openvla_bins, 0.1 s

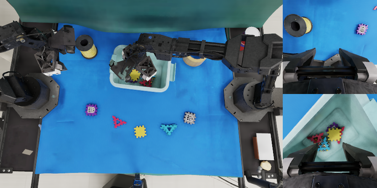R -18 -97 761, -13 32 94, -68 -72 15, 60. L -288 -125 670, 18 18 97, 14 97 -21, 60. Camera 819, 2 -21 -98

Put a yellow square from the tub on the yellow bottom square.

128 130 134 127 129 127 254 128 128 128 128 128 128 255
